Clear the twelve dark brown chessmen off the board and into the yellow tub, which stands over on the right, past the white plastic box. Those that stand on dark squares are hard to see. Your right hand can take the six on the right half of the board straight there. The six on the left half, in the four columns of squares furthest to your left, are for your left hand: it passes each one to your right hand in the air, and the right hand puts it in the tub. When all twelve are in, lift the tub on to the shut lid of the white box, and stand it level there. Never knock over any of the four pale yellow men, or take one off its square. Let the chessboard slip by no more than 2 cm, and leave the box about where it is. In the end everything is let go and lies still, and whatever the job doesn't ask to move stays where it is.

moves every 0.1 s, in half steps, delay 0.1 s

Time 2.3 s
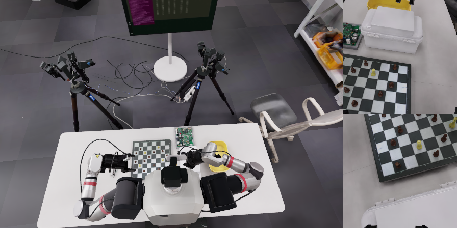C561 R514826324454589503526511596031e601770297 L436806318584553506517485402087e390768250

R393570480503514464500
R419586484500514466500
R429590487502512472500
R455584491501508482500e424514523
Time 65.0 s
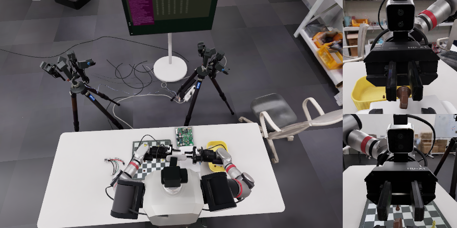C561 R522818337400503506506501600016e601778283 L510817338600502494494500400029e421789286

R601516517494508470490 L418506492498496526500
R611526522491510457490 L407510487497496538500
R610534528489510451490 L405512483499496546500
R606538532490510449490 L407514479499494548500
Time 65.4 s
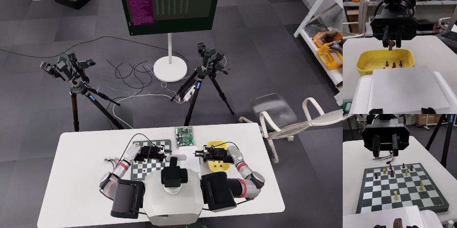C561 R544823342406531511513505599016e610766283 L491819336596528498499496400029e405781282

R600544533488512447490 L414516474498494550500
R594546535488512445490 L418518472496494552500
R588550536490510445490 L422520472496496552500
R586554538490510445490 L424524471496496552500
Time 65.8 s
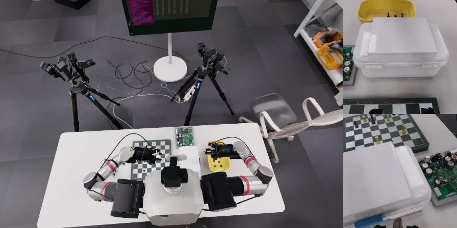C561 R564834349427567514525507597016e616754289 L473824331578562501506494400029e390767280

R582560538488510447490 L428526473498496552500
R579564540488510447490 L430528473498496554500
R571572539490510449490 L434532471496496554500
R564578537491508451490 L438536474496496552500
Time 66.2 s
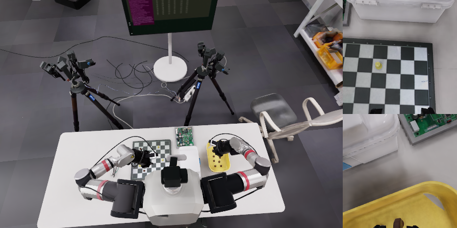C561 R582848356461591511535504593016e613752299 L457830326547588502514495401029e384757282

R546580529493506459490 L442546474496496552500
R532578524494506468490 L446552474496496552500
R519566515495504484490 L458560477497496544500
R509554509 L467568480497496538500
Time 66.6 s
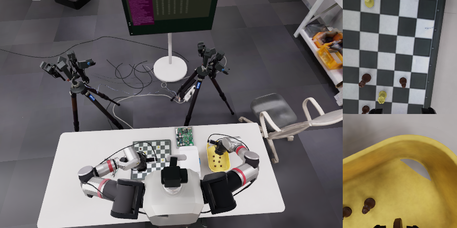C561 R590865361483598507539500592016e604760308 L445842321511599501519499402029e387761285

R508538505 L479566484496498524500
R502522506 L491558489497500508500
R499508508502502498516 L494540496e507506509
R498500506502502498516 L498528494e503498512
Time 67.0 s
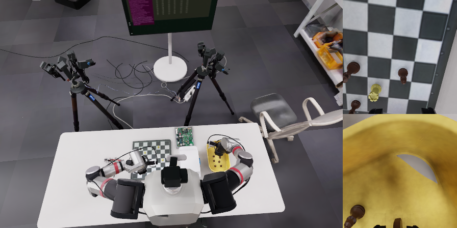C561 R590871361484598507540500592018e599765309 L442854319500600500520500402029e391767287

R500498504500500500512 L498512500
R504498502
hold
R500498504
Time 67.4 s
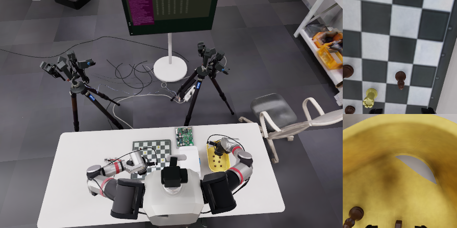C561 R590871361484598507540500592030e599766310 L441855319500600500520500402029e392767288

R502498504
hold
hold
hold
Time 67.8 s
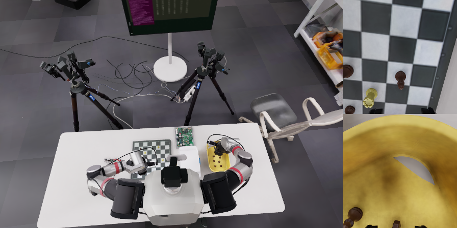C561 R591871361484598507540500592030e600764309 L441855319500600500520500402029e392767288

hold
R500486500 L500506500
R500472500 L500514500
R500440496504496506500 L500530498
R497416490505494514500 L500542496
R491402485512490533500 L498542494
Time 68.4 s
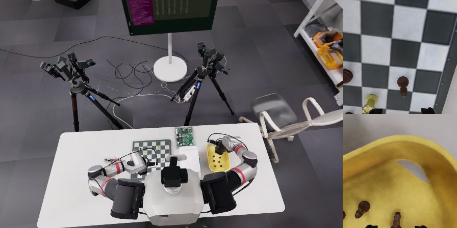C561 R589858361478597509539500592030e606758305 L442860320500600500520500402029e394769288

R479400479517486549500 L498540496
R480428475516488553500 L498532496
R480456477514488551500 L498526496
R483480479511492541500 L498518496
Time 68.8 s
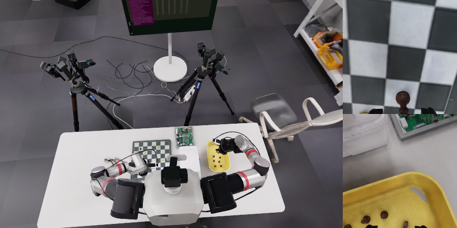C561 R584842357441580515526501596030e613754297 L442867320500600500520500402029e396772287

R487490485510496533500 L498512496
R491498487506496523500 L500506496500500500471
R496502494503498512500 L500504496500500500471
L500502496500500500485
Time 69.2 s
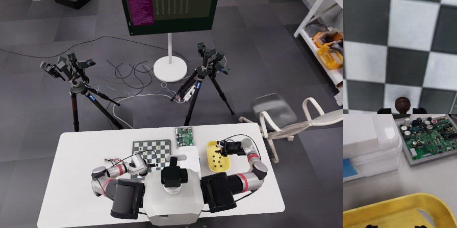C561 R582841355428567517523500597030e612760294 L441869319500600501520501402011e397773287

L500502496500500500490
L500502496498500500490
L500502496498500500490
hold
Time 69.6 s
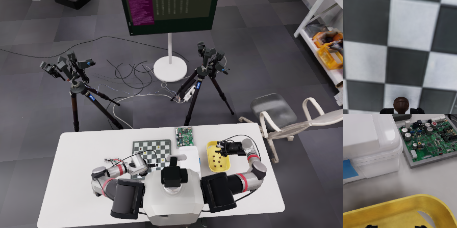C561 R582841355428567517523500597030e611760294 L441869319500600500520501402011e396773287

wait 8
R500492500 L502486498
R498484498 L502472498
R500468496500500502500 L512440507501502486490
R498454494500500506500 L521416514504504472490
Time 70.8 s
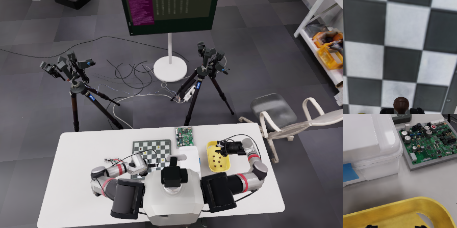C561 R581837355427566517523500597030e613758293 L443862319504600499520499402011e393769286

R489438485501496514500 L537408523505506454490
R478430476502494522500 L552408524504508442490
R462438469504492532500 L560416530506506440490
R449448460505492538500 L566424531506506438490
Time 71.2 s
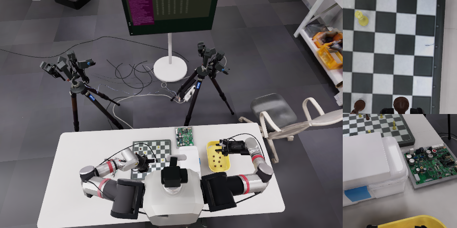C561 R576822351416552516519501598030e615756289 L456843324544590502512496401011e386760284

R437466457505492540500 L570436531504506438490
R431480457505490540500 L572442533504506438490e519546481
R421492460505492538500 L584448532502506438490e539574483
R416496462503492536500 L588452530502506438490
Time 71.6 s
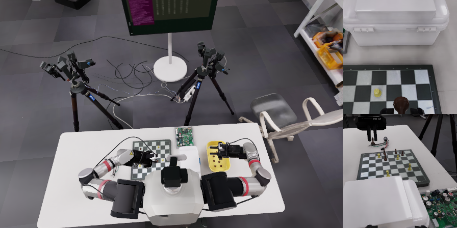C561 R561817343404524512512500599030e612763285 L472830330580560500503495400011e390765283

R410500466504492534500 L596454529502506438490
R406504473504494530500 L600458529502504438490
R413504482503494520500 L610464526504506442490
R421502488501494514500 L615468524504506446490
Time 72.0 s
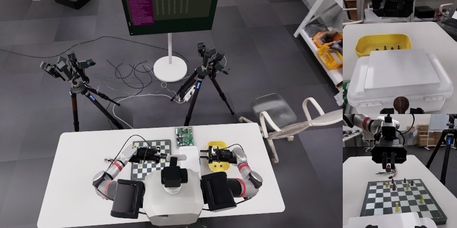C561 R542817337400503507507500600030e606773283 L494821335598519496496498400011e406781284

R436504494500498506500 L603476517501504464490
R448504494 L589486510499502482490
R468502496e499498508 L562492502501500492490
R480504495e501496510 L538496501
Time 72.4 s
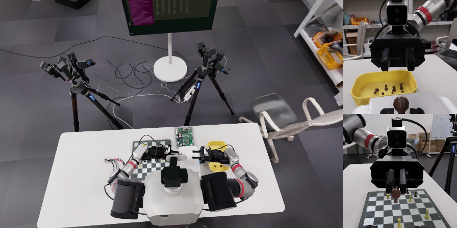C561 R531817337400500507507500600030e602777284 L513818337600501494494500400011e422789289

R490502497 L514500499
R496500498 L504498498
hold
hold
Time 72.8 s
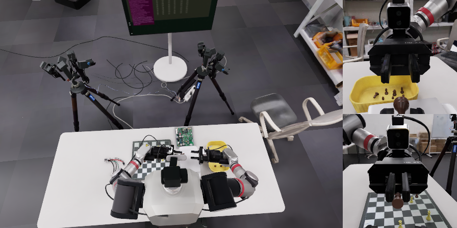C561 R530817337400500507507500600030e603776284 L515817337600500494494500400011e424789289

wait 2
R488500499
R478500500
R462500499
R448500500500498502500
R452498499
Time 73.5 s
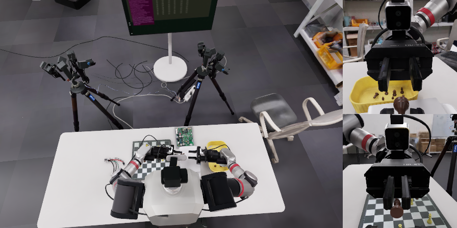C561 R523817337400500506506500600030e601777285 L515817337600501494494500400011e424789289

R462500499
R476502500
R484500499
R492500499500500500470
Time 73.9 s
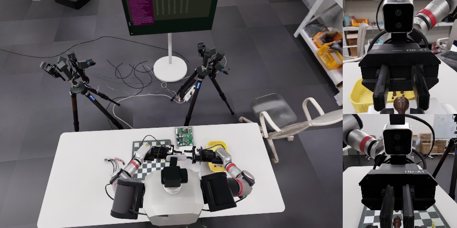C561 R517817338400499506506500600030e599779286 L515817337600501494494500400011e424789289

R494500498500498500470
R498502498500498500485
R498502498500500500487
R498500498500500500487
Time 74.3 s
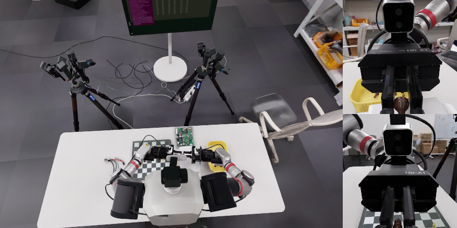C561 R517817338400499506506500600014e599779286 L515817337600501494494500400011e423789289

R498500498500500500487
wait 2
L500500500500500500520
L500500500500500500520
L500500502500500500515
L498500502
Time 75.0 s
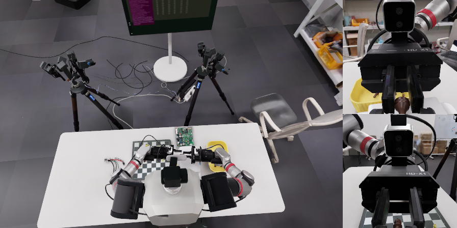C561 R516817337400499506506500600014e599779286 L515818337600501494494500400030e423789289

R516502501 L486500501
R530502500 L476500502
R564508506499502486490 L447502506499498508500
R589512512498504476490 L425504507499498516500
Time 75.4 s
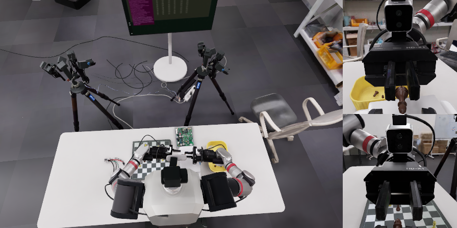C561 R523818337400503506506501600014e602776286 L509817337600502494494499400030e418787289

R607522524495506460490 L405510505500496534500
R612532530492506447490 L395512505499494546500
R610540538494506443490 L396514501498494552500
R602544539494506441490 L400518499498494556500
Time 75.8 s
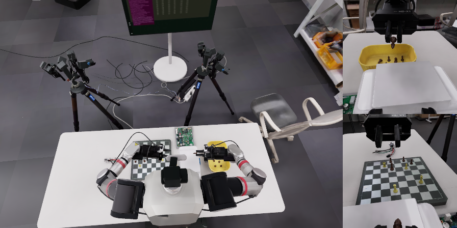C561 R546825343408538509511503599014e612762288 L489820339594533498499495400030e401776287

R593550543492504439490 L406518499498494556500
R589554544492504439490 L410520502498494556500
R583560546492506439490 L414524500498494558500e461428515
R579564548492506439490 L416526500498494560500e475440518
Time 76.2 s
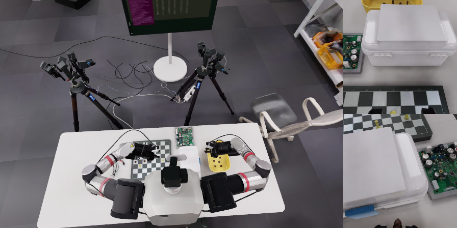C561 R565838352435576508517504598014e614752297 L469825338572569501508494401030e389761289

R571574547494504439490 L422530501498496558500
R565582547494504441490 L424534503498496558500
R546586537493504453490e450544551 L428542501498494558500
R536584533495502462490e443556542 L432550501498494558500
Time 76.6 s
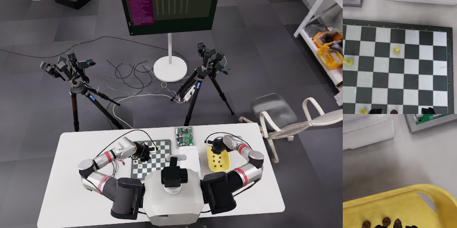C561 R580855361472596506522501597014e607755307 L452834338535594502516496401030e388754295

R521576518498502478490 L446562500496496554500
R509562513501500490490 L452572503497496548500
R506544506 L468570500498496530500
R500526504 L482566499499498514500
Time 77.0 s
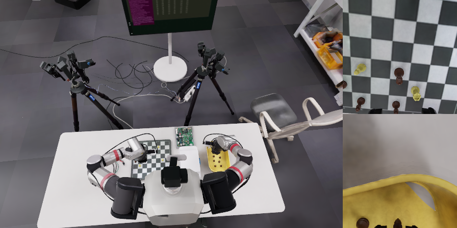C561 R583869363483598504522500597014e598764312 L442848338502600500519500402030e394759300

R502510504500502500517 L490548499
R500502504500502502517 L496532498
R498498504500502502513 L498514502
R498498504 L498504500
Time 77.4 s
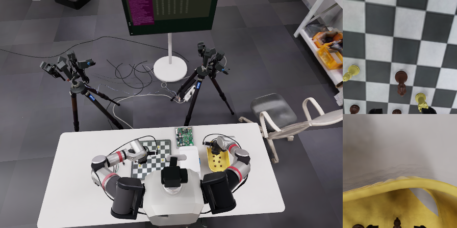C561 R583871363483598504523500597030e596766313 L441855338500600500520500402030e397763301

hold
R500498504
hold
hold
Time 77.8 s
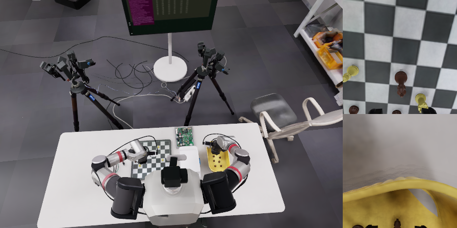C561 R583871363483598504524500597030e596765313 L441855338500600500520500402030e397764301

hold
R500486500 L500508498
R500472500 L500514498
R502442496502498506500 L500530498
R501416492503498514500 L500542498
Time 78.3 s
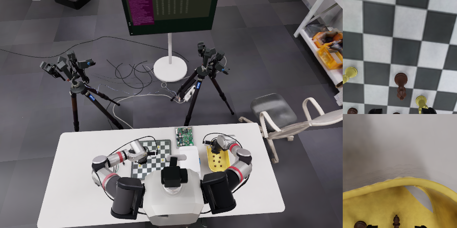C561 R582864363480598505523500597030e601761310 L441858339500600500520500402030e398765301

R499402482510500533500 L500542496
R492398471513500549500 L500538498
R498428468510502553500 L498532498
R496454470512502553500 L500526498
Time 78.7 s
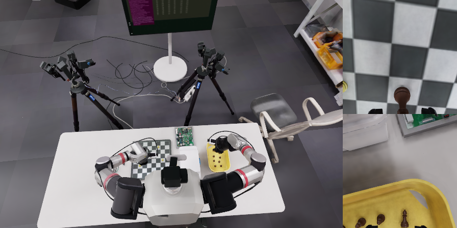C561 R580844360450586512522499598030e612753301 L441866338500600500520500402030e401769300

R498478472509504543500 L500516498
R497492480506502534500 L500510498
R497498486504502522500 L500506500500500500470
R501500492503502512500 L502504500500500500470
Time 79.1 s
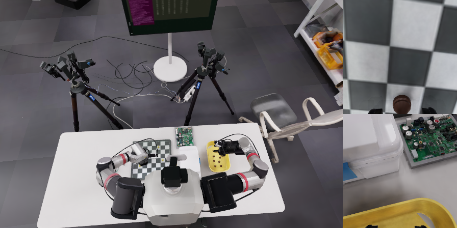C561 R578840355429569517523499597030e612758295 L441868338500600500520500402016e402770300

R502500494500500506500 L502502500500500500485
L502502500500500500486
L502502500500500500486
L502502498500500500486
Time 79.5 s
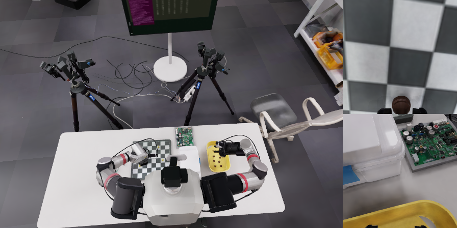C561 R579840355428567517523500597030e612759294 L441869338500600500520500402015e402770300

L502502498
R500494500 L502486500
R500486500 L502472500
R500468498502500502500 L512440503501502486490
R498456494502500504500 L524416504504504470490
R491440487501496512500 L540408505505506454490
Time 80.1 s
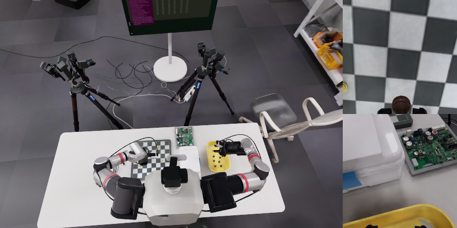C561 R578834354426565518523500597030e614756292 L444857338511599501518499402015e397765298

R481428481502494522500 L556406500504508444490
R466436470506492532500 L564414502504506438490
R455448461505492538500 L570426503504506436490
R443466458505492540500 L574436503504506438490e497526464
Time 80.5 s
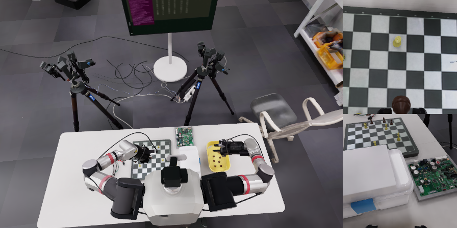C561 R571820349412546515517501598030e616755288 L459839338554584501509495401015e390760292

R435476459507490541500 L578442501504506438490e512548465
R425488461505490540500 L588448500502504436490
R420496464503492538500 L590452500502506436490
R414502472504494532500 L598454499502506438490
